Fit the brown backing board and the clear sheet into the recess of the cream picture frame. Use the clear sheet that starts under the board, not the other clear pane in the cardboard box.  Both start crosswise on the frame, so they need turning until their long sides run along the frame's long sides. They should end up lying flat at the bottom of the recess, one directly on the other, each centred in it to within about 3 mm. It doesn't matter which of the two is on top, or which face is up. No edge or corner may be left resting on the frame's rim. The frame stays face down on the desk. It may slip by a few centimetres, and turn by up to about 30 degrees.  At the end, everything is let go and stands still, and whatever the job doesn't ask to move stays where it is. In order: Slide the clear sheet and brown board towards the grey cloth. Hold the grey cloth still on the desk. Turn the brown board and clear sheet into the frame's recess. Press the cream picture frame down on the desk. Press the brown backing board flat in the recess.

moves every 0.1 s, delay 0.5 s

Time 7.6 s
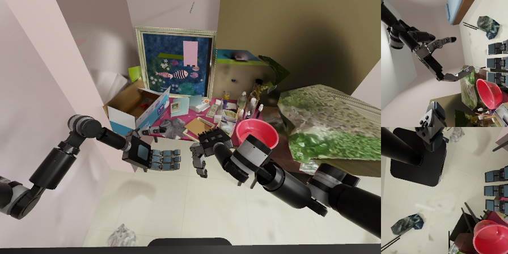C547 R520667343521586453451468419114e592634296 L481653361591463484528587459114e380630296 E500548

L484520479526532517500e489479515
L479522484524530517500e489479514
L475520490522527517500e490480512
L472518495520525516500e490481511
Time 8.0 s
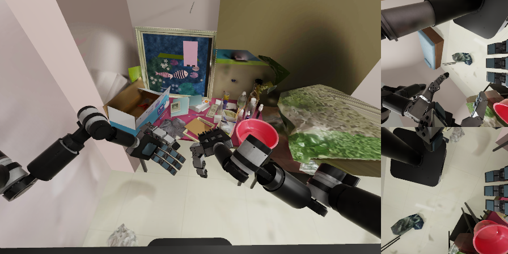C547 R520667343521586453451468419114e592634296 L486657346571506430490599498114e376622304 E500548

L472516499518523515500e490482509
L473514502516520514500e491484507
L475511503514518512500e492486506
L478509504511515510500e492488504
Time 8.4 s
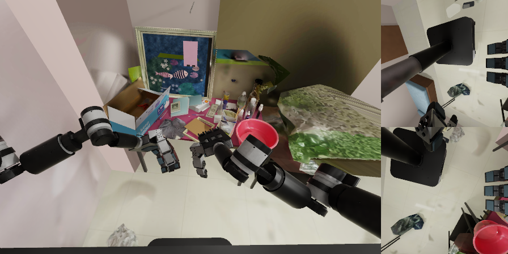C547 R520667343521586453451468419114e592634296 L477666338526548416474587542114e372613310 E500548

L483506504508511508500e494490503
L488504503506508505500e496493502
L493502502504504503500e497496501
L498500501e499498501
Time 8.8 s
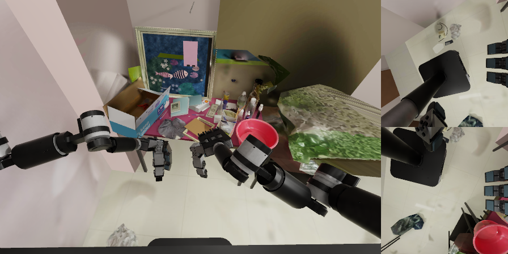C547 R520667343521586453451468419114e592634296 L465673338487569429475567570114e368606314 E500548

hold
hold
hold
hold
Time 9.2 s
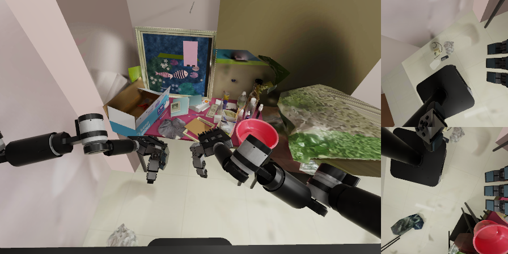C547 R520667343521586453451468419114e592634296 L459675339472573438479558579114e366603315 E500548

R500507500e499507500 L500507500e499507500
R500514500e499514500 L500514500e499514500
R500518500e499517500 L500518500e499517500
R500517500e499517500 L500518500e499517500
R500516500e498519502 L500517499e498518501
R499518500e498521502 L500518500e498519501
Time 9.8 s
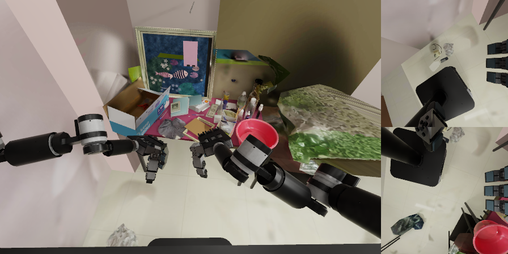C547 R520667343521586453451468419114e592635296 L459675339472574438478558579114e366603315 E500548

R500518500e499519501 L500518500e499518500
R500518500e500518501 L500518500e499517500
R500518500e500518500 L500518500e499517500
R500518500e500517500 L500517500e499517499
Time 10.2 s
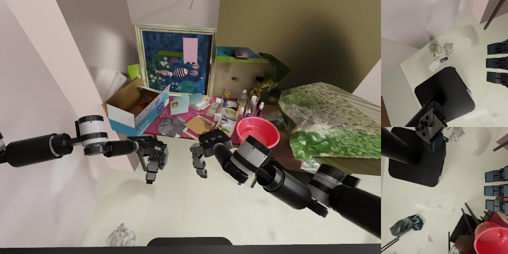C547 R519669348521586453451468419114e590635301 L457677344472574438478558579114e364604319 E500548

R500518500e500517500 L500517500e499518499
R500517500e499518500 L500517500e499518500
R500517500e499518500 L500518500e499517500
R500518500e500517500 L500518499e499517500
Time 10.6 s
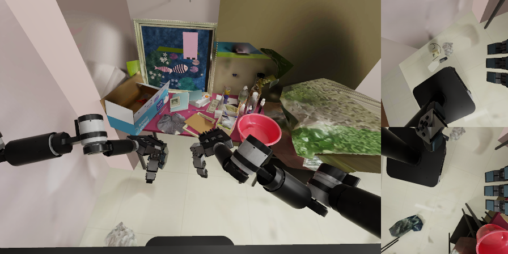C547 R520666348522586453452468418114e592634302 L458675343473574438477557578114e366602317 E500548

R500518500e500517501 L500517500e499517500
R500518500e499518500 L500518500e499518500
R500517500e499518500 L500518500e499518499
R499517500e499517500 L500518500e499517499
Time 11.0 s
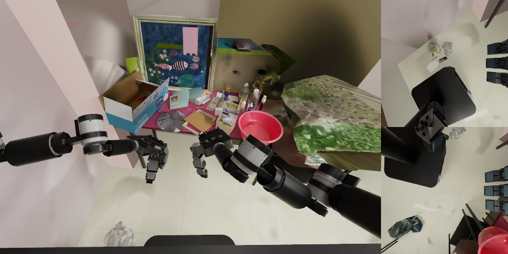C547 R521668346521586453450468420114e592635299 L459676343471574439479558579114e366604319 E500548

R500518500e499517500 L500518500e499517500
R500518500e500518500 L500517500e499517500
R500518500e500518501 L500517500e499518500
R500517500e500517501 L500518500e499518499
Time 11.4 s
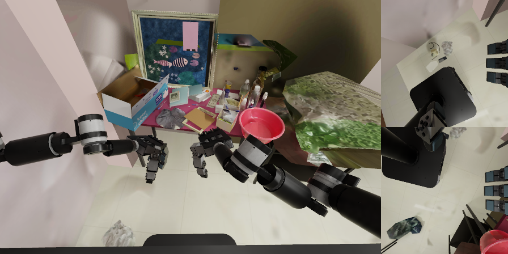C546 R517663352521586453450468420114e588630304 L455671348472574439479558579114e362599324 E500548

R500517500e500517500 L500518500e499517499
R500518500e499518500 L500517500e499517500
R500518500e499518500 L500518500e499518500
R500518500e499517500 L500518500e499518500
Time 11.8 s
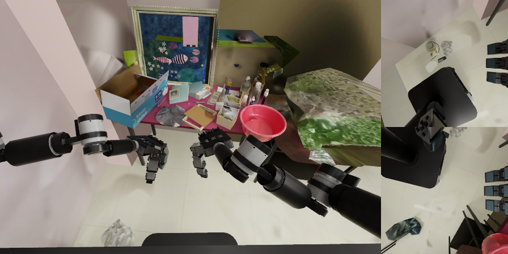C547 R519665348521586453450468420114e590632301 L457673345471574439479558579114e364601321 E500548

R500517500e499517500 L500517500e499517500
R500516499e498520502 L500517500e499518502
R500512500e498515502 L500512500e499513502
R500506500e499507501 L500506500e499506500
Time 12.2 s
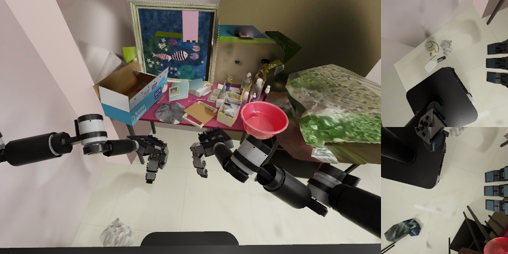C548 R521669348521586453450468420114e592636301 L459677345471574439479558579114e366604321 E500548

R500503500e499503501 L500503500e499503500
R500503500e499504501 L500503500e499503501
R500503500e499505502 L500502500e499503501
R500503500e498505502 L500502500e499504501
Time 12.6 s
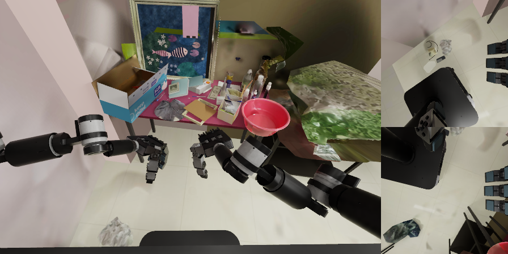C547 R521665342521586453450468420114e592631294 L459673338472574439478558579114e366600314 E500548

R500504500e499504501 L500504500e499504500
R500502500e499503500 L500503500e499502500
R500502500e499504500 L500503500e499503500
R500503500e499504501 L500503500e499503501
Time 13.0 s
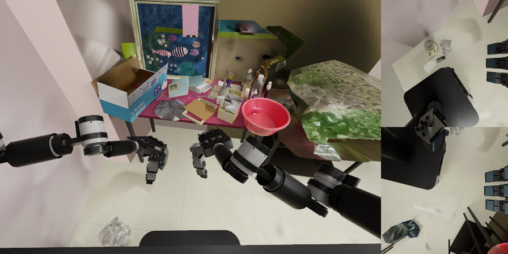C547 R519665347521586453450468419114e590632300 L457674344471574439479558579114e365601319 E500548

R500503500e499505502 L500502500e499503501
R500503500e498506502 L500502500e499504501
R500503500e498506503 L500503500e499504502
R500504500e499505501 L500504501e499504501
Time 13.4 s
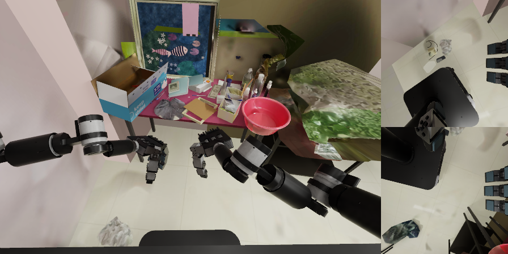C547 R519665347521586453450468419114e590632300 L457673344471573438479558579114e365601320 E500548

R500502500e499503500 L500503500e499503500
Re499502501 Le499502500
Re499502502 Le499501501
Re499502501 Le499501501
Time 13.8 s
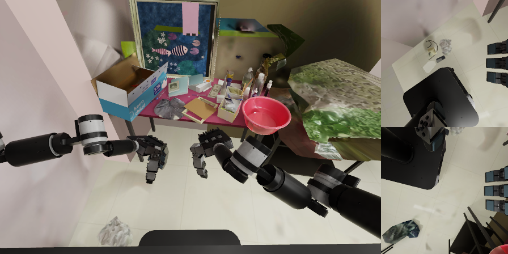C547 R519665347521586453450468420114e590632300 L457673344471574439479558579114e365601320 E500548

Re499502501 Le499501501
Re499502501 Le499501501
hold
hold
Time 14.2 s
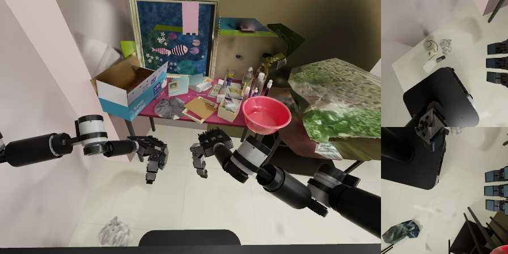C548 R520668350522586453451468419114e591635304 L458676346472573438478558579114e365604321 E500548

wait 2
B505501500
B510501499
B515502499
B518502498
B519503498
B519503498
B519503498
B519503498
B519503498
B519503498
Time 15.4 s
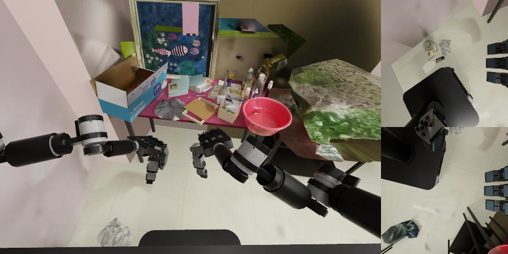C547 R519665348521586453450468419114e590632300 L457673344472573438478558579114e364601319 E500548

B519503497
B519502497
B519502497
B519502498
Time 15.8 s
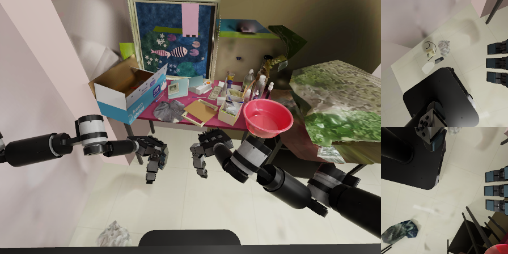C547 R519665346521586453450468419114e591632298 L457673342472574438479558579114e365600318 E500548

B519503498
B520503498
B520503498
B520503498
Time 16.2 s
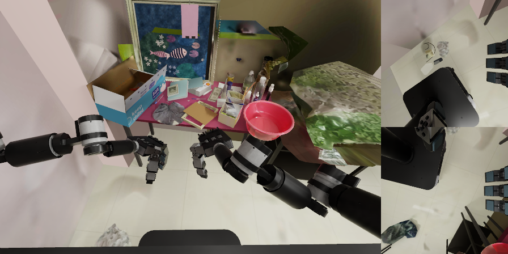C547 R521666349521586453450468419114e592633302 L459674345472574438478558579114e366601321 E500548

B519503497
B519503497
B519503497
B519503498
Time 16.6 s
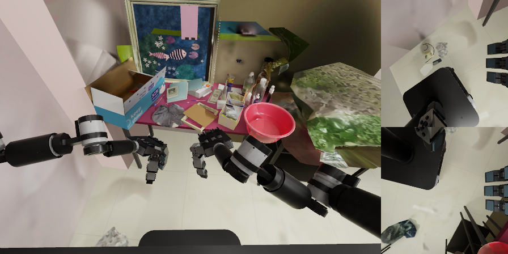C547 R520662344521586453451468419114e592629297 L458671339472574438478558579114e366598315 E500548

B519503498
B519503498
B519502497
B519502497
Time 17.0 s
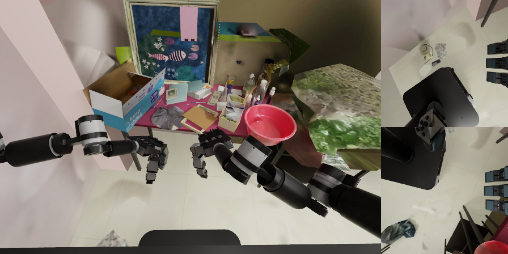C548 R523664346521586453450468419114e594631298 L461673342472574438479558579114e368600318 E500548

B519502498
B519503498
B519503498
B519503497
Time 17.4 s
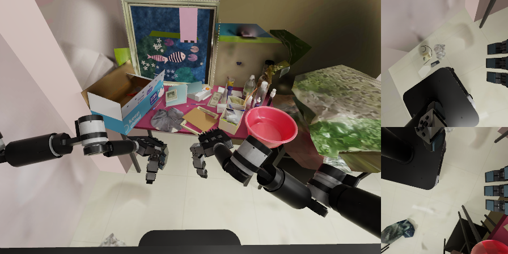C547 R518666348521586453451468419114e590633301 L456675344472574438478558579114e364602319 E500548

B519503497
B519503497
B519503498
B520503498
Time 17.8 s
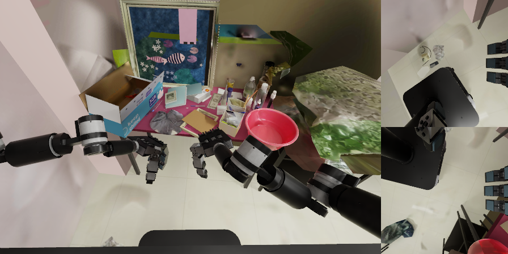C547 R518665347521586453451468419114e589632300 L456673343472574438478558579114e363601318 E500548

B520503498
B520503498
B519503497
B519503497
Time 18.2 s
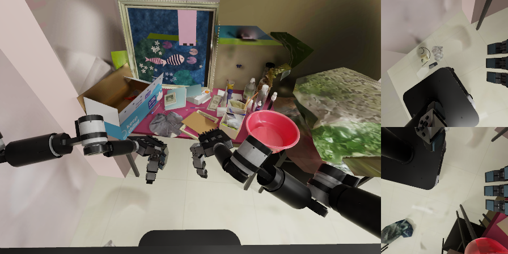C547 R521668348521586453450468419114e592635301 L459676345472574438478558579114e366604320 E500548

B519503497
B519502498
B519502498
B519503498
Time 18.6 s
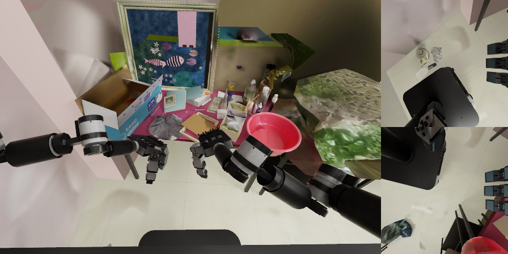C548 R521666348521586453450468419114e592633301 L459674344472574438479558579114e366602320 E500548

B519503497
B519503497
B519503498
B519503498
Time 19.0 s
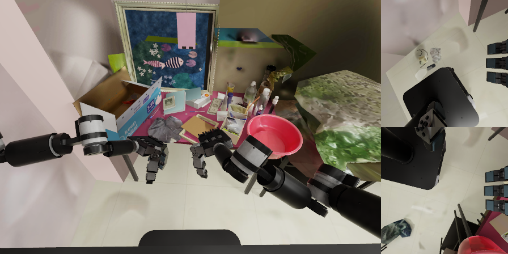C548 R518668347520586453449468420114e589635299 L457676345471574439480558579114e363604322 E500548

B519503498
B519503497
B519503497
B519503497
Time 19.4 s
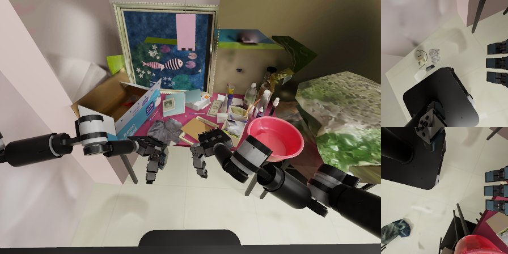C548 R518668351521586453450468419114e590635303 L457677347472574438478558579114e364604322 E500548

B519502498
B519502498
B519502498
B519503497
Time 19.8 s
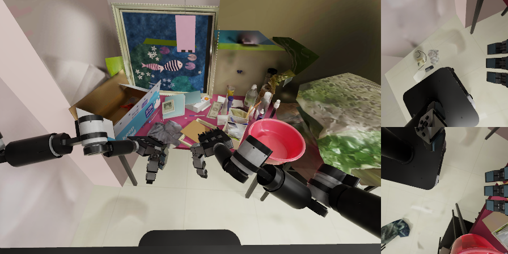C549 R520669343520586453449468420114e591636295 L459677340471574439480558579114e366604317 E500548

B519503497
B519503498
B520503498
B520503498
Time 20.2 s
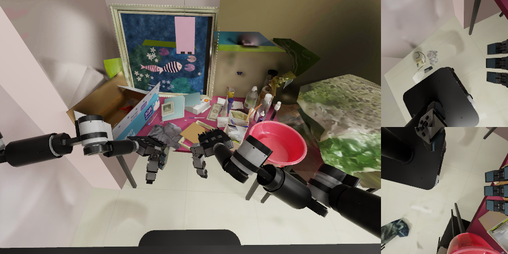C547 R523665348521586453450468419114e595632300 L462673344471574439479558579114e369601320 E500548

B520503497
B519503497
B519503497
B519503498
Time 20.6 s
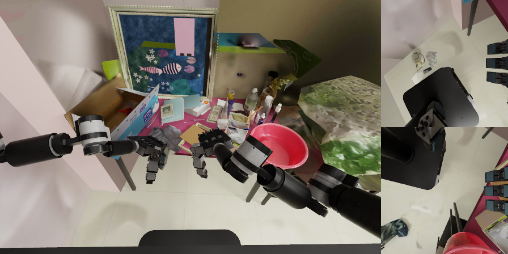C548 R521662347521586453450468419114e592629300 L459671343472574438478558579114e366598319 E500548

B519503498
B519503498
B519503498
B519503497
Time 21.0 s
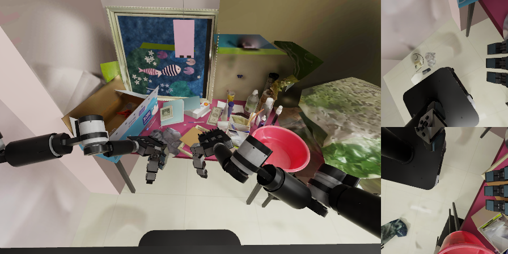C548 R517666343521586453451468419114e588633296 L455675339472574438478558579114e362602314 E500548

B519503497
B519502497
B519502498
B519502498
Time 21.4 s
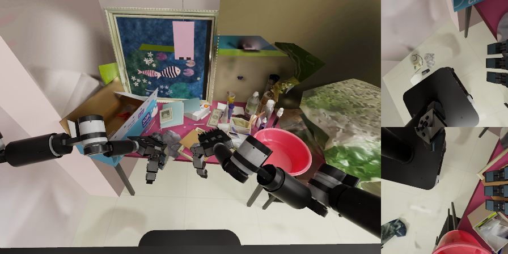C547 R520665349521586453450468419114e591632302 L458673345472574438478558579114e365601321 E500548

B519503498
B519503497
B519503497
B519503497
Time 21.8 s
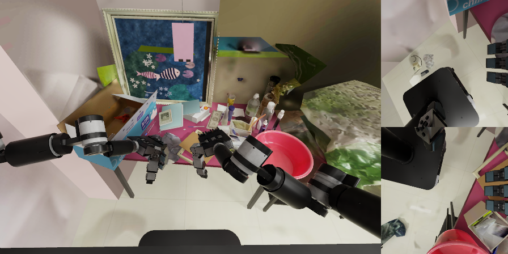C547 R520665349521586453450468419114e591632302 L458674345472574438478558579114e365601321 E500548

B519503498
B519503498
B519503498
B519503498
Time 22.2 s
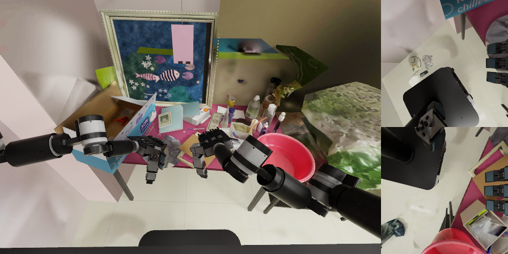C548 R519666347521586453450468420114e590633299 L457675344471574439479558579114e364602320 E500548

B519503498
B520503497
B520503497
B519503497
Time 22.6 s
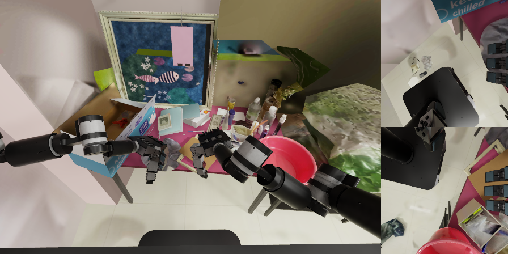C547 R519671348521586453451468419114e590638301 L457680343472574438478558579114e364607319 E500548

B519503498
B519502498
B519502497
B519502498
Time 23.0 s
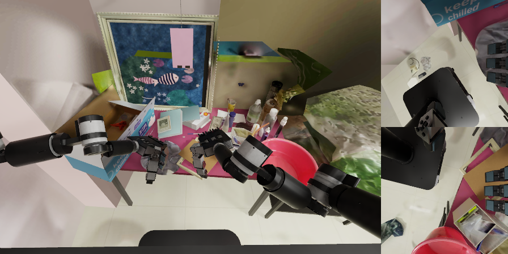C548 R517665346521586453450468419114e589632298 L455673342471574438479558579114e363601318 E500548

B519503498
B519503498
B519503497
B519503497
